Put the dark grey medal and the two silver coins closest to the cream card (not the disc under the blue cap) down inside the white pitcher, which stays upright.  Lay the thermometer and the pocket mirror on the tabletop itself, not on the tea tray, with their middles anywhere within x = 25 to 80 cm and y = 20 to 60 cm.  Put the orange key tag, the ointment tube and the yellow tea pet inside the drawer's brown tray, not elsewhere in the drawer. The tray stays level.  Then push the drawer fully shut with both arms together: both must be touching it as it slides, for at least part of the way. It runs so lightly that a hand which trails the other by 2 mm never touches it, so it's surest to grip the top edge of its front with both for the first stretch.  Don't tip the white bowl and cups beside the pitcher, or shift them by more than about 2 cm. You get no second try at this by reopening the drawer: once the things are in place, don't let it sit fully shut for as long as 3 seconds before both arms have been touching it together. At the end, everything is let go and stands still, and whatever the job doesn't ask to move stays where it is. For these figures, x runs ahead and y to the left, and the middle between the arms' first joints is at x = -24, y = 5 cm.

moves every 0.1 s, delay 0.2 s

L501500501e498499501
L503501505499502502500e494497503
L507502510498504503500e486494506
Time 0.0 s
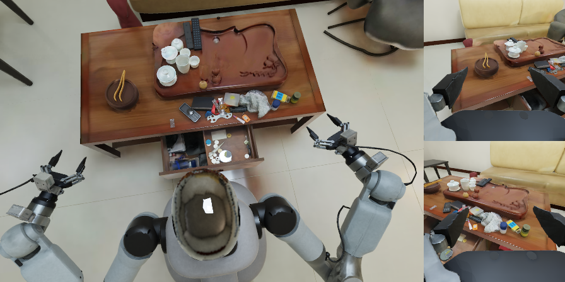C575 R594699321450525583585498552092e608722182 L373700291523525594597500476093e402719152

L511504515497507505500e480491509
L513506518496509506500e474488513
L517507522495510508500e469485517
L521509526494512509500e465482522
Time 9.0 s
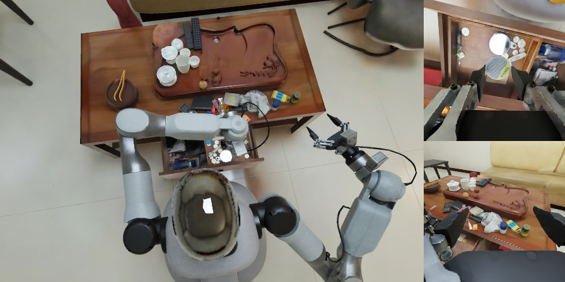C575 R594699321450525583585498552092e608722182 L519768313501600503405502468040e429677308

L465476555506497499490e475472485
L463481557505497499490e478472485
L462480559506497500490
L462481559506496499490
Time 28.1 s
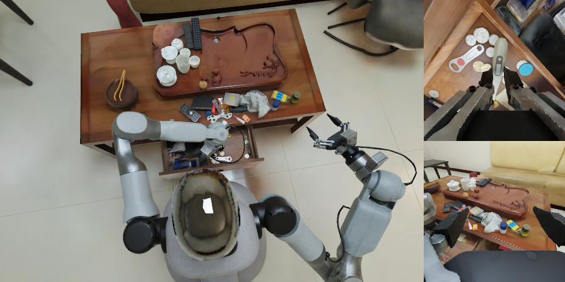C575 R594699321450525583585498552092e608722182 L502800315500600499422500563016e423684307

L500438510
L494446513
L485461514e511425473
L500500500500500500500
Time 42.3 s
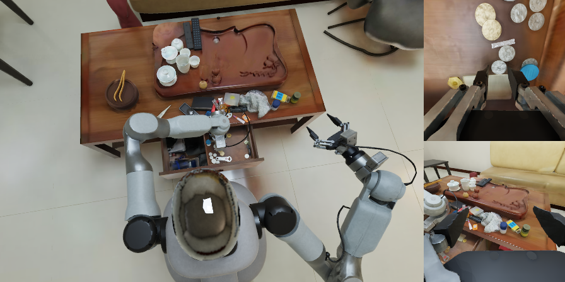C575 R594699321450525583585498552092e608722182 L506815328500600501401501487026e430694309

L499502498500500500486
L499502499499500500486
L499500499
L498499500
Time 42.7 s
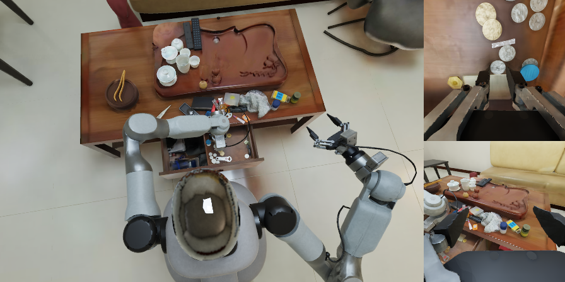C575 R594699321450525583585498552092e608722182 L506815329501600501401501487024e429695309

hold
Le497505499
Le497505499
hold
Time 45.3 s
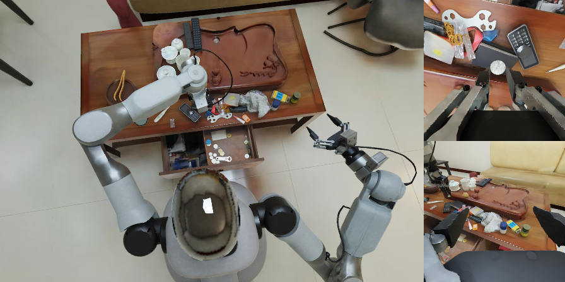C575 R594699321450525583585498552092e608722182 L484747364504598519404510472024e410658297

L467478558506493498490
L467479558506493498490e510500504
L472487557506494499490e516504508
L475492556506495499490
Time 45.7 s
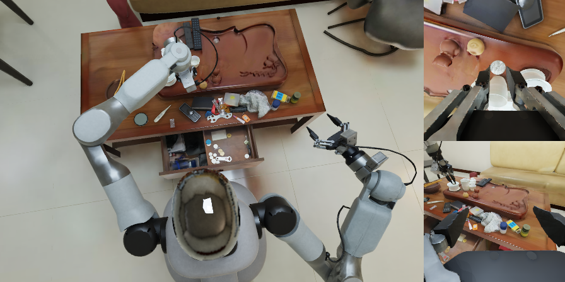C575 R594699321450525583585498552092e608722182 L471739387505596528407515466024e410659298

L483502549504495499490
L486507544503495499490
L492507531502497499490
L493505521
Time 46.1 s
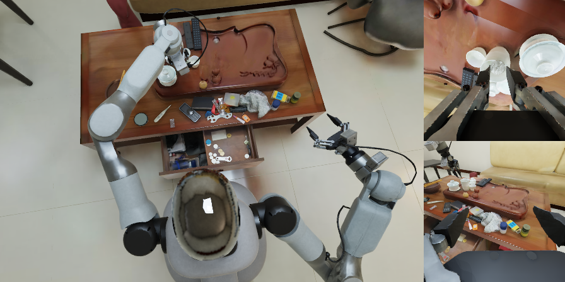C575 R594699321450525583585498552092e608722182 L463737407504594535409518462024e418662302

L495501511
L498500504
hold
hold
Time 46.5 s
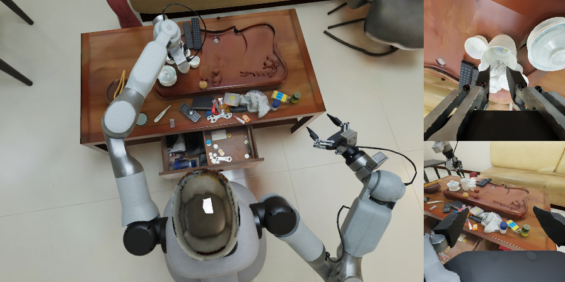C575 R594699321450525583585498552092e608722182 L462739414504593536410519460024e424667305

hold
L500506504
L500512507
L501518507
L501518508
L501517507
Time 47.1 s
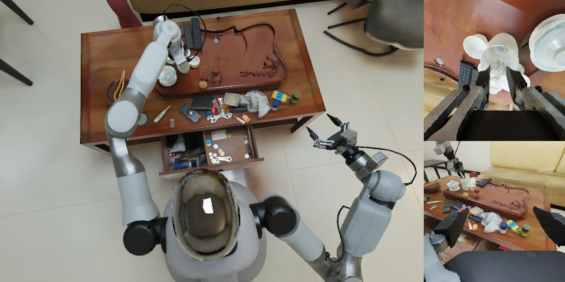C575 R594699321450525583585498552092e608722182 L462742416504593536410519460024e426669306

L500517505
L499516505
L500516505
L501514504e504515503
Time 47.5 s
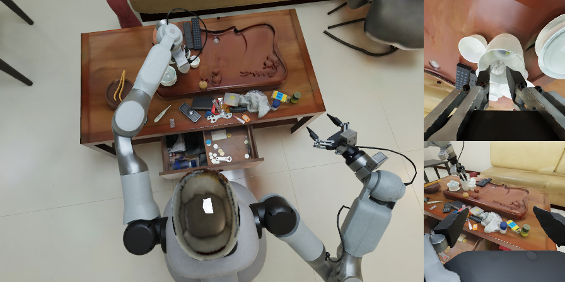C575 R594699321450525583585498552092e608722182 L462749419504593536410519460024e429673307

L500512503e503514502
L502507501500500499514
L501502501500500500505
hold
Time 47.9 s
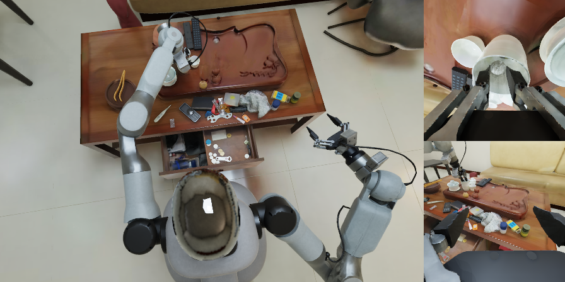C575 R594699321450525583585498552092e608722182 L462754420504593536410519460024e431678308

hold
hold
hold
hold
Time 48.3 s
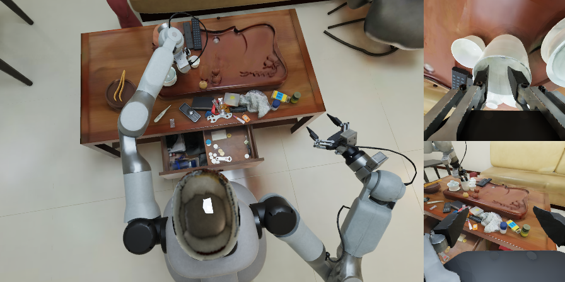C575 R594699321450525583585498552092e608722182 L462754421504593536410519460028e431678309

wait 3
L500492497
L500484495
L500475494
L500471492
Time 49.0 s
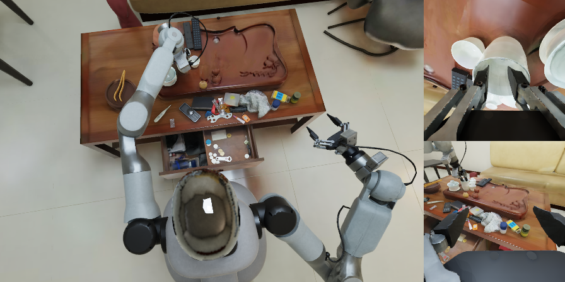C575 R594699321450525583585498552092e608722182 L462753420504593535410519460028e430677308

L500469486
L501467481
L505475470499502500500
L510484462498503501500
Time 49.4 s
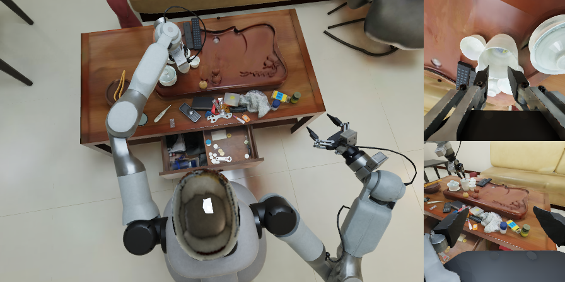C575 R594699321450525583585498552092e608722182 L461742415503593536411519459028e424670306

L516494452496504501507
L521499447495505501507
L527509442495505501505
L531516440494505501500
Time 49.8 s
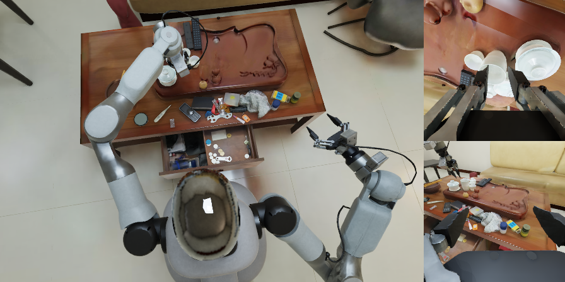C575 R594699321450525583585498552092e608722182 L464736399504595532410517461031e413663300

L533521438493506502500
L533521439494506502500
L532521439494505501500e502485495
L531521439494505501500e507484497
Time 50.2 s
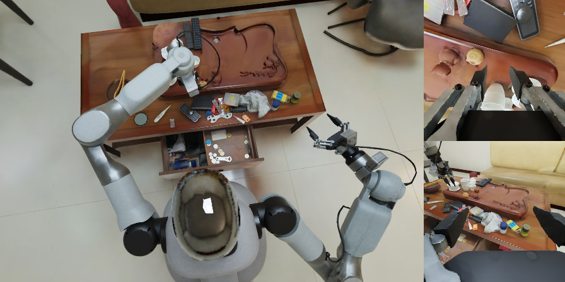C575 R594699321450525583585498552092e608722182 L476743376504597523407512465034e408661297

L529520441494505503500
L530522439493505502500
L530523440494506502500
L530523440494505501500
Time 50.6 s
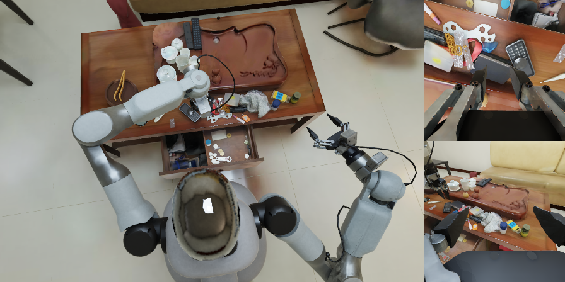C575 R594699321450525583585498552092e608722182 L488751352503599514405507469034e411657297

L529533444494505501500e520503509
L525542451494505501500e522511512
L514556465495503502500
L508564479497502501500
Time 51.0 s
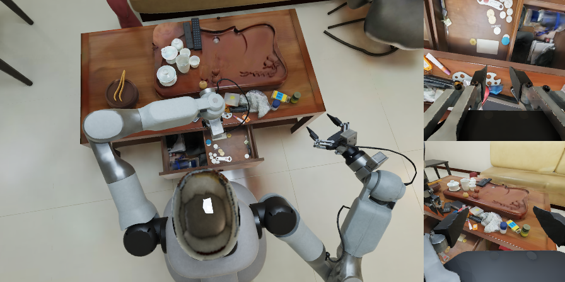C575 R594699321450525583585498552092e608722182 L501762330502600506403504474034e417659300

L502569490497501501500
L500569496e506554512
L498561500499500501500e502555509
L500554497
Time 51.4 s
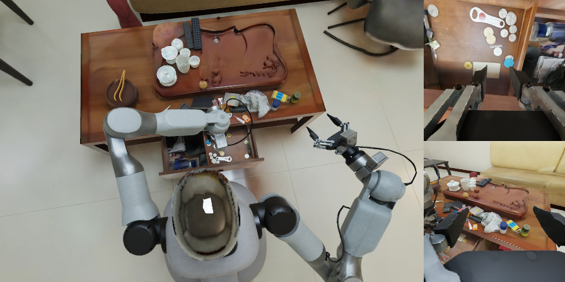C575 R594699321450525583585498552092e608722182 L504788322501600502403501478034e424672306

L501536500
L499523500499500500500e498527500
L499510503e495518499
L499504500
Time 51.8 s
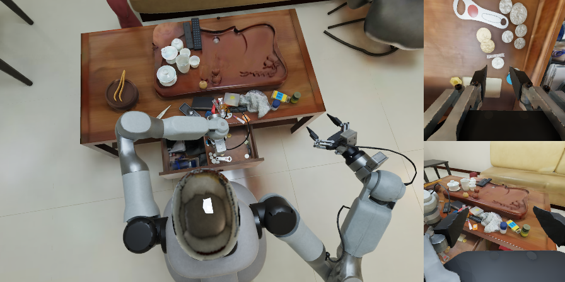C575 R594699321450525583585498552092e608722182 L504807322500600501402500478034e426688308

hold
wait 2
L500505501
L500510501
L499514500
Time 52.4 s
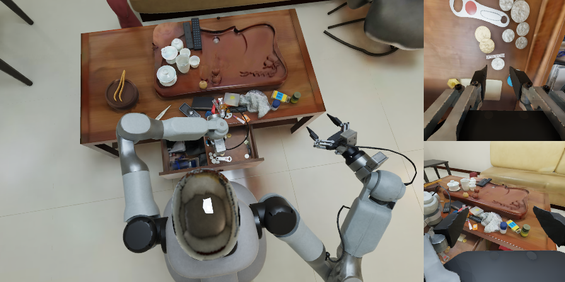C575 R594699321450525583585498552092e608722182 L504809322501600500402501478034e425692308

L499515500e498519498
L500512500e497519498
L500509498
L500504500500500500475
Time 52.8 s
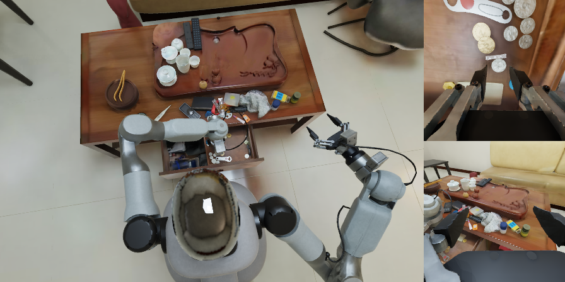C575 R594699321450525583585498552092e608722182 L504814322501600501402501478034e425696308

L500503500500500500475
L500502500500500500481
L500502499500500500487
L500502499500500500487
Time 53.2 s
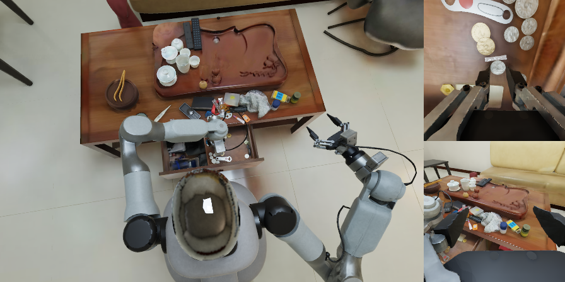C575 R594699321450525583585498552092e608722182 L504815322501600501402501478024e424698307

L500502499500500500487
L500500500
L500499500
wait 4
L500496500
L501493500
L501481501
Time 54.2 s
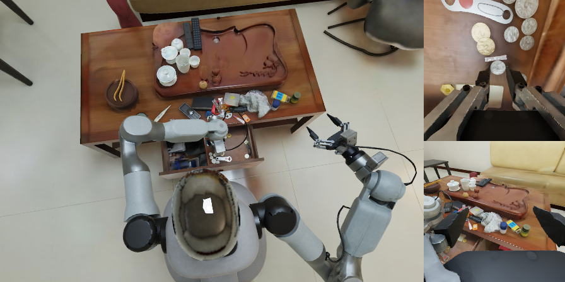C575 R594699321450525583585498552092e608722182 L504815322501600500402501478024e424698307

L500470501
L500451502502499499490
L500439500e485471496
L501433500e487467496
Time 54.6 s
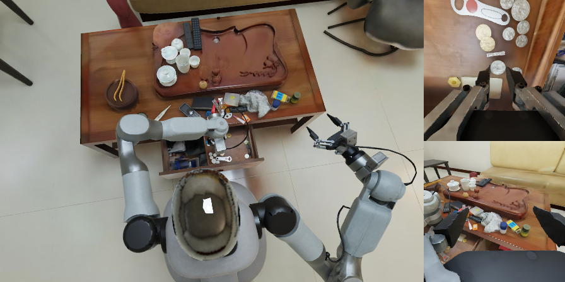C575 R594699321450525583585498552092e608722182 L504806323501600500403501477024e423693307

L501433500502500499490
L497435508503499500490
L493436513504499500490
L486444528505498499490e488454486
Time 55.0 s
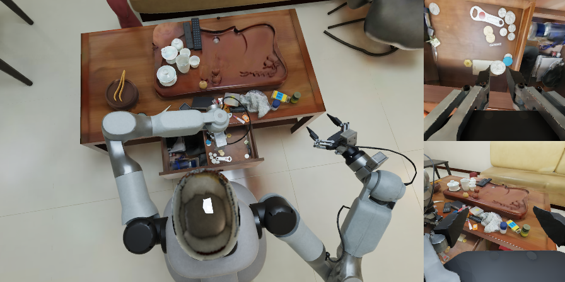C575 R594699321450525583585498552092e608722182 L503779323501600502403502476024e417679305

L480453540506497498490e487456484
L472465553507496499490
L470474556507495499490
L469479557507495499490e492484490
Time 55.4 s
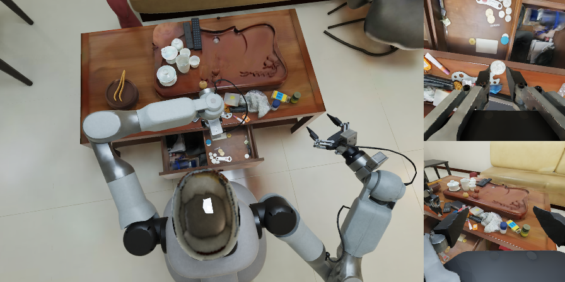C575 R594699321450525583585498552092e608722182 L497758335503600509404505474024e412664300

L470478558506495499490e496482491
L469477559507495499490
L468478560507495499490
L468479559507495499490
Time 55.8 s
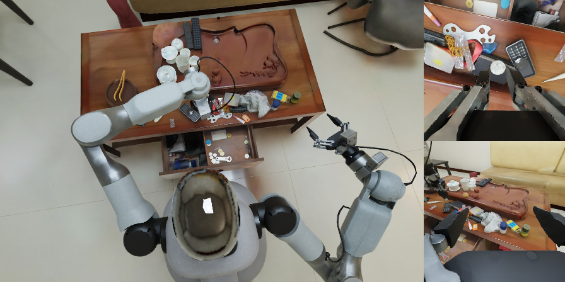C575 R594699321450525583585498552092e608722182 L486749357504598518405509470024e409659297

L469478559507495498490
L469479558506495498490e507496502
L468480559506494499490e511498504
L472485559506495499490
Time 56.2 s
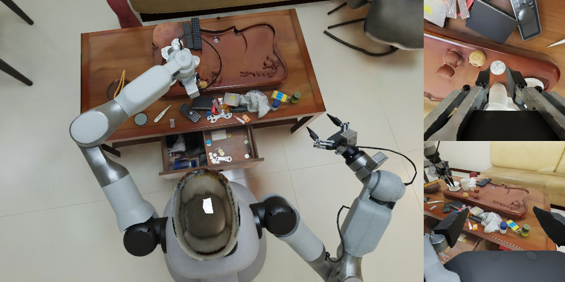C575 R594699321450525583585498552092e608722182 L474741381505596527407514466024e409659297

L476492557506496499490
L482503550504496499490
L487507545503496499490
L491508532502497500490
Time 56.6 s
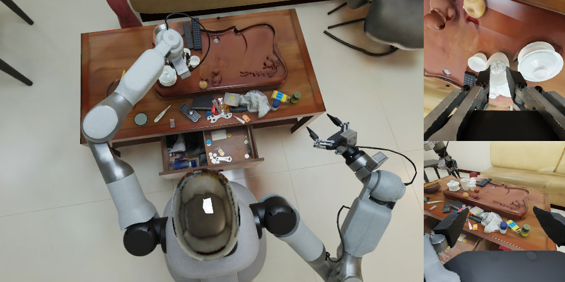C575 R594699321450525583585498552092e608722182 L465736403504594535409518463024e415661300

L492506521
L495502510
L497501504e498506501
Le496504500
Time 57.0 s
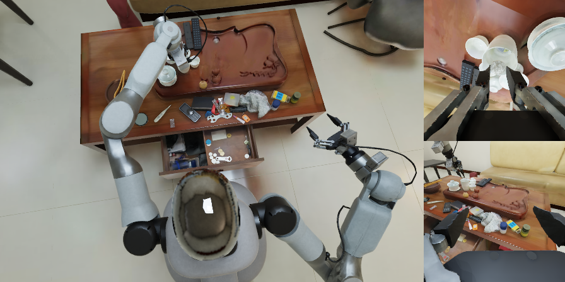C575 R594699321450525583585498552092e608722182 L462739414504593537410519461024e423666304

hold
hold
hold
L499506503
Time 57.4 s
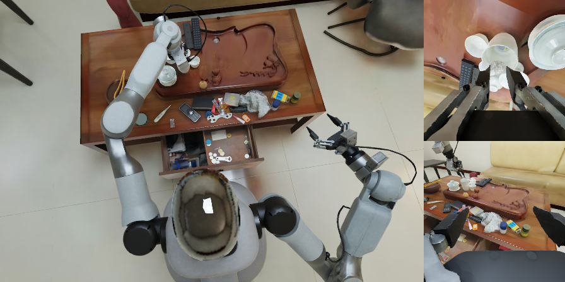C575 R594699321450525583585498552092e608722182 L462739415504593537410519460024e424668305

L500512507
L501518508
L501519508
L500517507
L501516506
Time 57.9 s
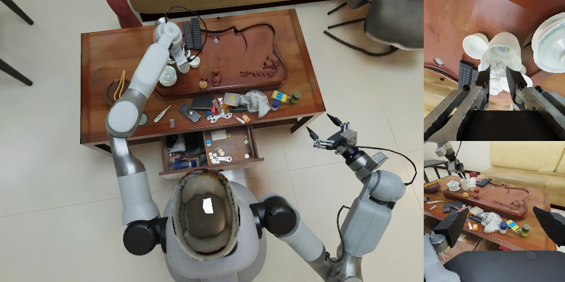C575 R594699321450525583585498552092e608722182 L462744417504593537410519460024e426671306

L501516505e502514503
L500517505e502514503
L502515504
L502512504
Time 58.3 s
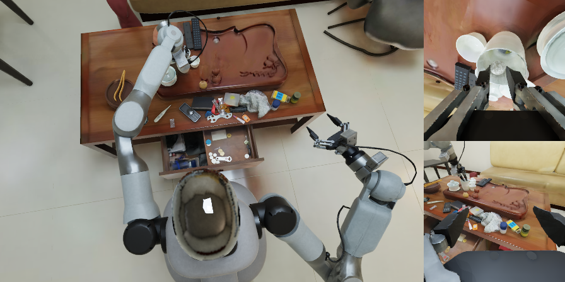C575 R594699321450525583585498552092e608722182 L462750420503593537410519460024e429675308

L500507502501500500514
L500503500500500500505
hold
hold
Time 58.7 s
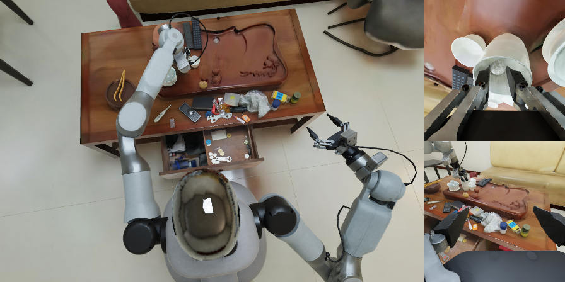C575 R594699321450525583585498552092e608722182 L462754421504593538410520460027e430678308

hold
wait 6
L500492498
L499484495
L499475494
